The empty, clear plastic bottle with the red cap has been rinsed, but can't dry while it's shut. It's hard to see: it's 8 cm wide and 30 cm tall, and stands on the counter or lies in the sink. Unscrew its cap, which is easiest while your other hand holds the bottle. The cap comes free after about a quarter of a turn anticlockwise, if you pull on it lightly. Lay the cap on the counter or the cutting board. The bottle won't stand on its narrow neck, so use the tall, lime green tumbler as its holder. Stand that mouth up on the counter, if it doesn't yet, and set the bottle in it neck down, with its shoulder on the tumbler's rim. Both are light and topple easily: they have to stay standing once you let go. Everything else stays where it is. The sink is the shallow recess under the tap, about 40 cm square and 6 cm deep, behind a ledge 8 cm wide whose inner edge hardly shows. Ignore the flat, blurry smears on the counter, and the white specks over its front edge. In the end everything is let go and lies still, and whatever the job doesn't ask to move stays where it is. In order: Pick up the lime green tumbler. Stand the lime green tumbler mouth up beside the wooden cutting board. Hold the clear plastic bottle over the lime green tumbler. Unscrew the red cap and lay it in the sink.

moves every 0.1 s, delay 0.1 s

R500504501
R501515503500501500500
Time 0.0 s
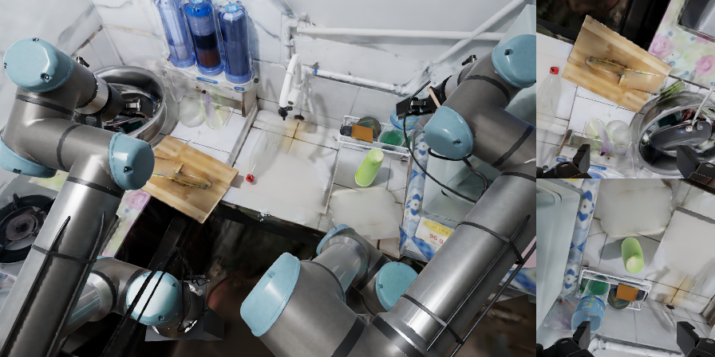C559 R595642381499589546400499499087 L420641377497588547400497498087

R501531506501503499500
R501550509502505499500
R499567510503507499500
R496582509504509499500
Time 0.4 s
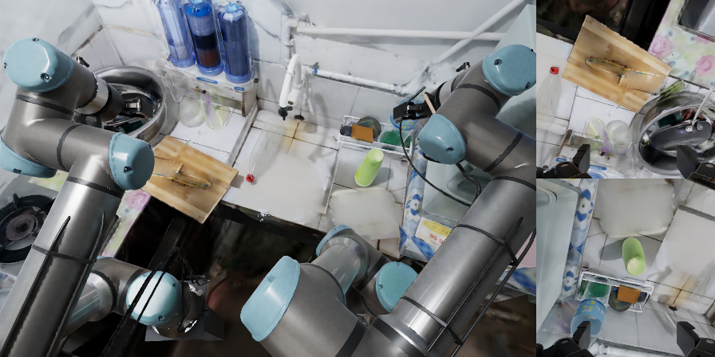C559 R596651382501589547400500502087 L420641377497588547400497498087

R492592507504509499500
R488596502505510499500
R485594498505510499500
R483587493505509499500
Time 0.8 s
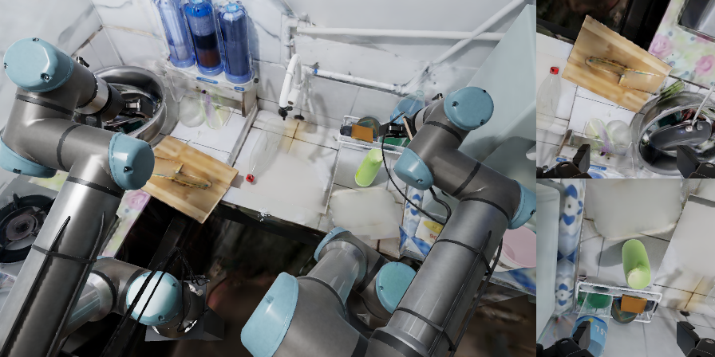C559 R594672384505587549400500510087 L420641377497588547400497498087

R483574491505508499500
R486556491504506500500
R490536493502504500500
R494521496
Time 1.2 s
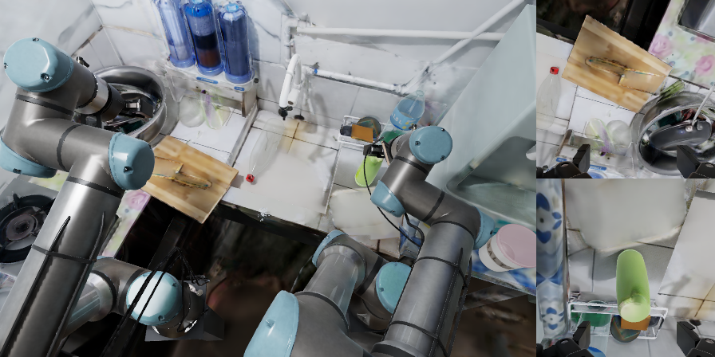C559 R590689382509585552401501516087 L420641377497588547400497498087

R497510498
R499505499
R500502500
hold
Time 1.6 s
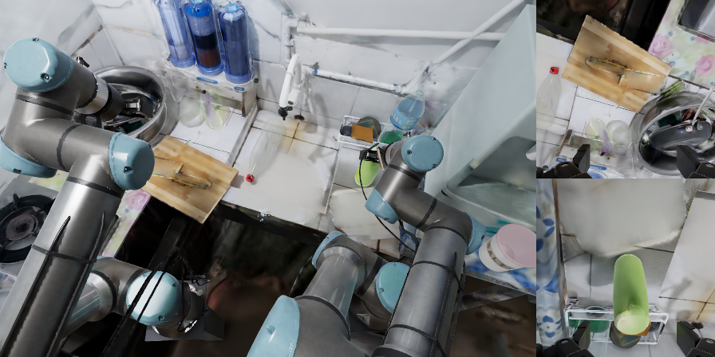C559 R590692382509585552401500517087 L420641377497588547400497498087

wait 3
R500505503
R500510507
R501512508
R501515510
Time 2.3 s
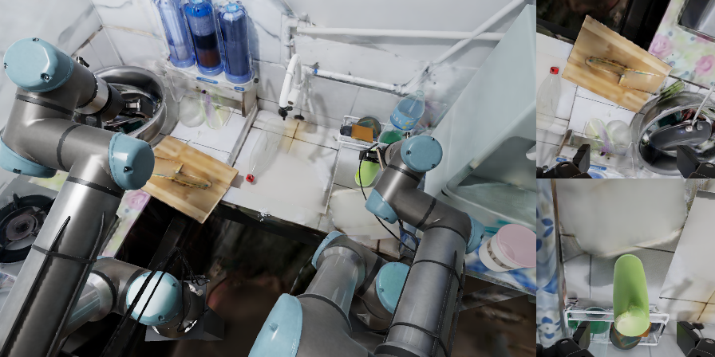C559 R590693382509585552401500517087 L420641377497588547400497498087

R501517511
R501518513
R501519513
R501517512
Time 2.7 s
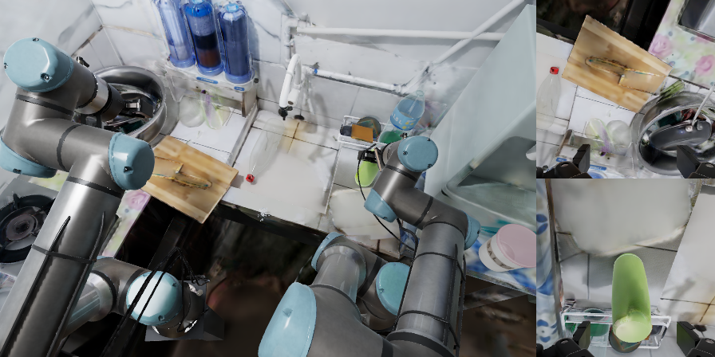C559 R590697385509585552401500517087 L420641377497588547400497498087

R501518512
R502518512
R502519513
R501515510
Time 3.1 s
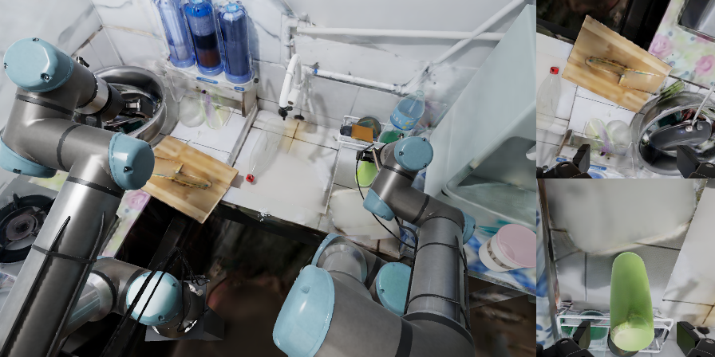C559 R590701388509585552401500517087 L420641377497588547400497498087

R501516510
R501517510
R502518511
R501515509
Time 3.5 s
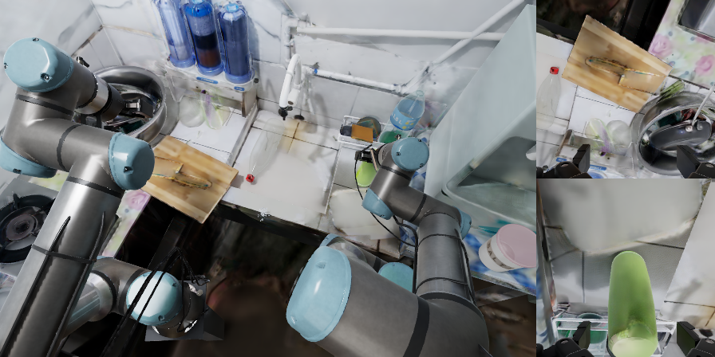C559 R591705390509585552401500517087 L420641377497588547400497498087

R502515510
R501515510
R501514509
R501514509
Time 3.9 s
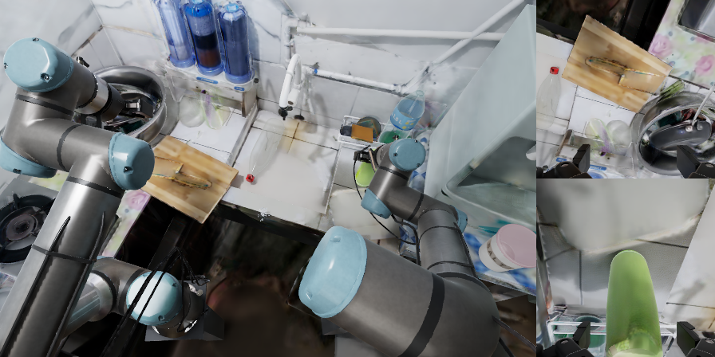C559 R591709393509585552401500517087 L420641377497588547400497498087

R501513508
R501510506
R501507504
R501504503501500499460
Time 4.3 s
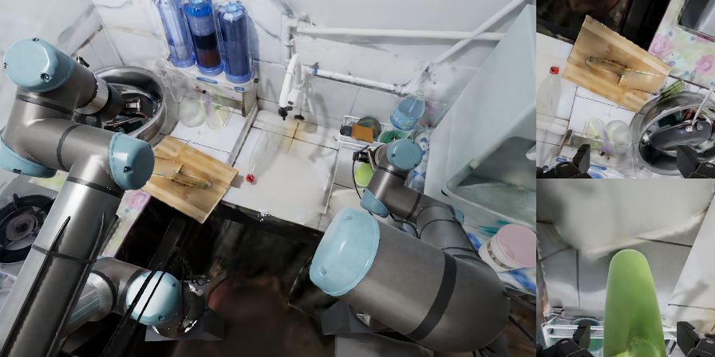C559 R592712395509585552401500517087 L420641377497588547400497498087

R501502501501500499460
R500500501500500499460
hold
R500499500500500500460
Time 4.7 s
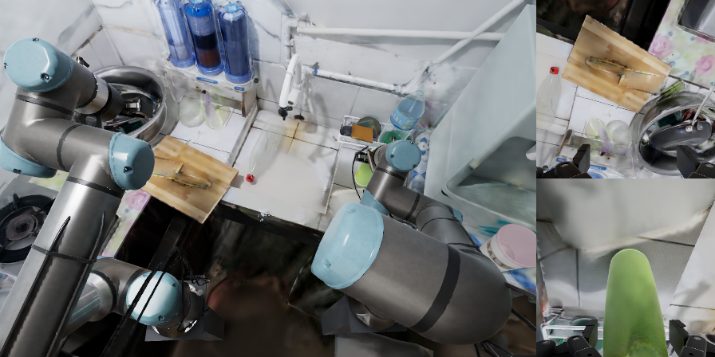C559 R592713395510585552401501517067 L420641377497588547400497498087

R500499500500500500460
R500499500500500500460
R500499500500500500460
R500499500500500500460
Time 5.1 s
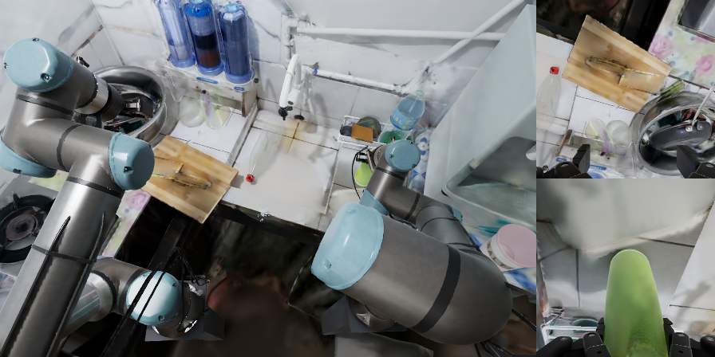C559 R592713395510585552401501517055 L420641377497588547400497498087

hold
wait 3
R500494500
R500489500
R500483500
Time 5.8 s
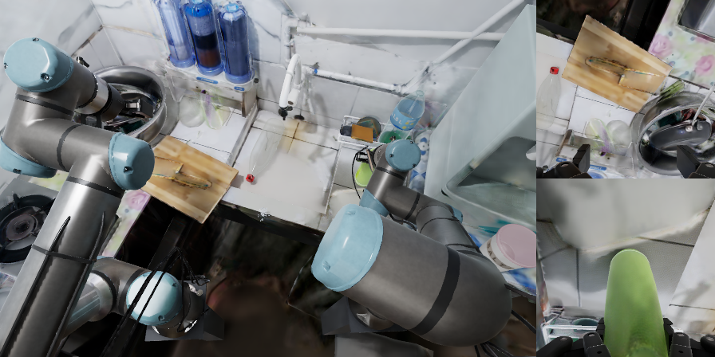C559 R592712395510585552401501517055 L420641377497588547400497498087

R500480500
R500477500
R500477500
R500482500
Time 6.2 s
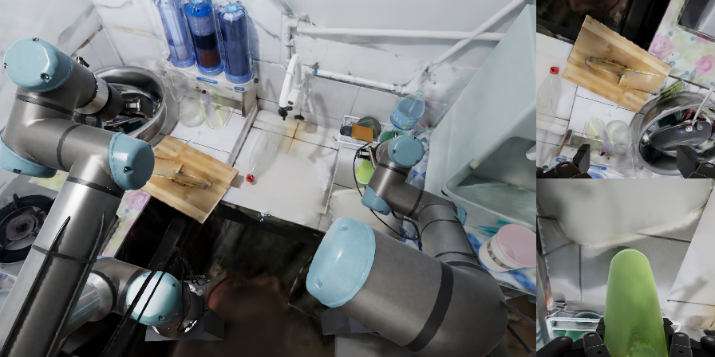C559 R592707395510585552401501517055 L420641377497588547400497498087

R500488500
R500493500
R500497500
hold
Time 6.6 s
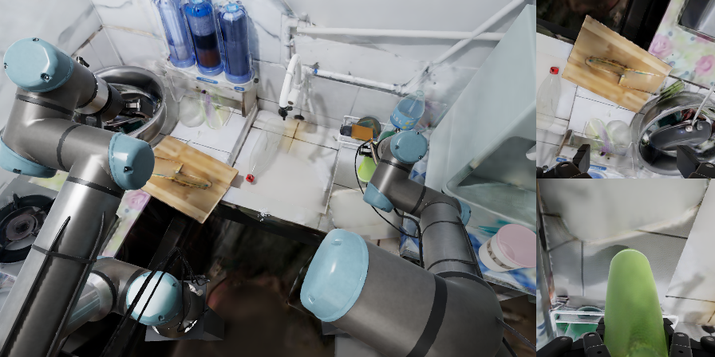C559 R592704395510585552401501517055 L420641377497588547400497498087

hold
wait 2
R498501500500500502490
R493502499500502505490
R484503498500504510490
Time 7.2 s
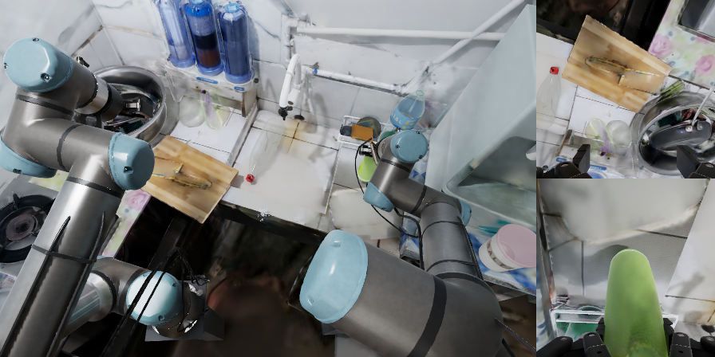C559 R592704395510585552401501517055 L420641377497588547400497498087

R474504496500508516490
R463505494500511523490
R452505491499514529490
R442505489497517535490
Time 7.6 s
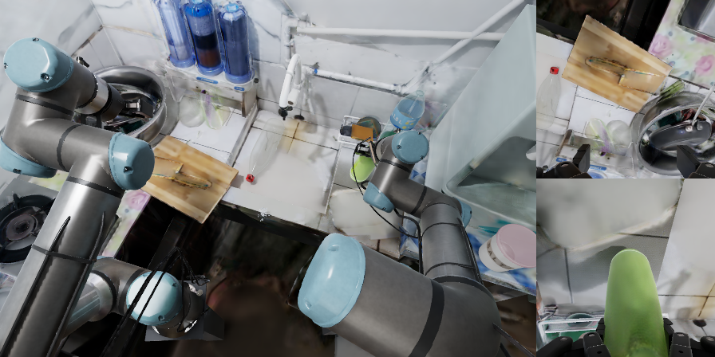C559 R586705395503585552403489523055 L420641377497588547400497498087

R434503486495520540490
R428500483492523545490
R424497481489525548490
R422493479486526550490
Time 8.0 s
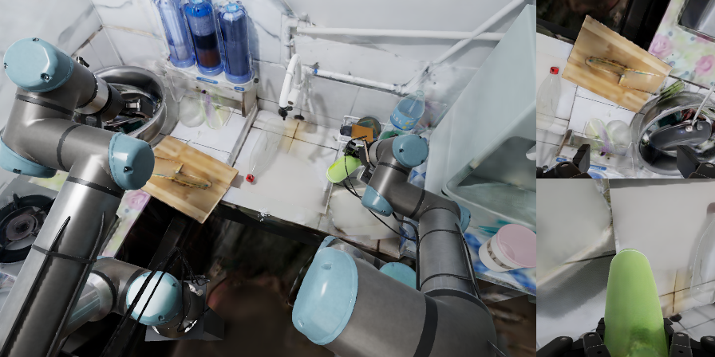C559 R569705392481584551419457540055 L420641377497588547400497498087

R421489477483527551490
R423485476481527551490
R426481475478526550490
R431479476477525548490
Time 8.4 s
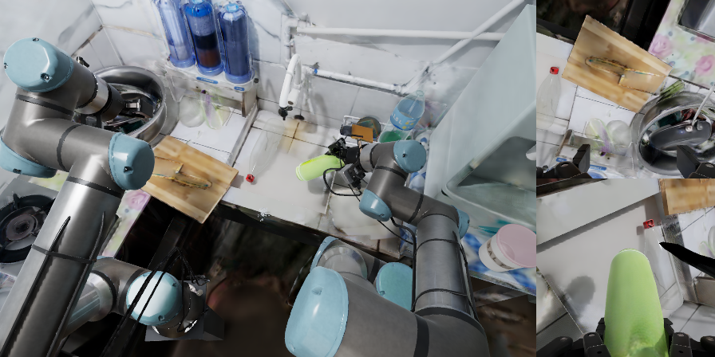C559 R553703388460578548449437559055 L420641377497588547400497498087

R437477477476523545490
R444476478476521541490
R451477480477518537490
R459479483480515532490
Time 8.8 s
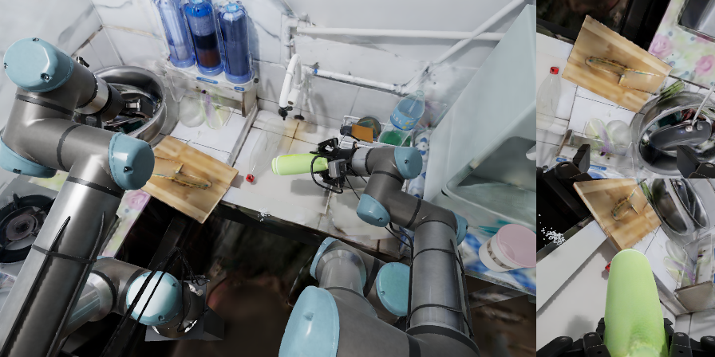C559 R537697383441567545487437577055 L420641377497588547400497498087

R468483486483512526490
R477487490487508519490
R485492493492505512490
R491496496495503507490
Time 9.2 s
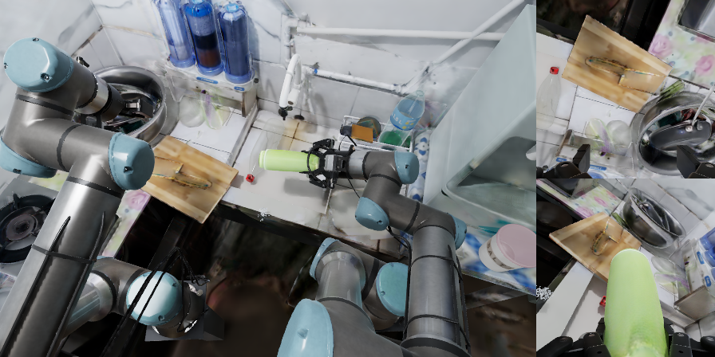C559 R529693380431558543510448585055 L420641377497588547400497498087

R495498498497501504490
R497500498
hold
hold
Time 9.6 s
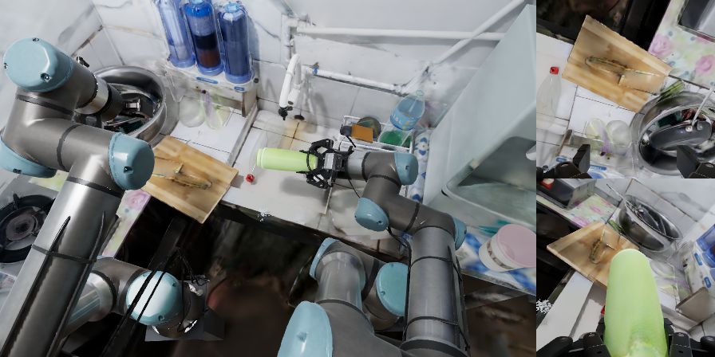C559 R527692379429557543513452587055 L420641377497588547400497498087

hold
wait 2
L502501501500499499500
L507505505500498496500
L516510511500496492500
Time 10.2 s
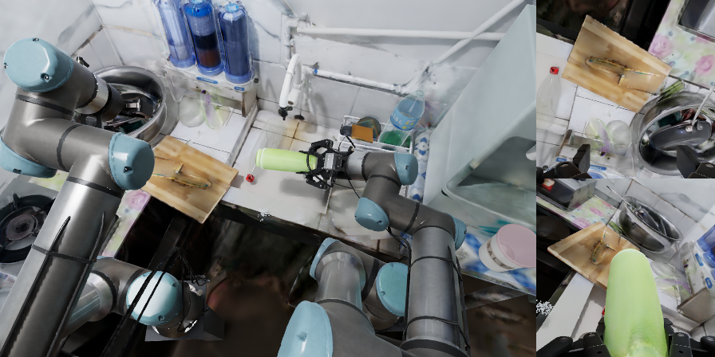C559 R527692379429556542513452587055 L420641377497588547400498498087

L527517518500493487500
L538525525500490481500
L548531530499487476500
L558537533498484471500
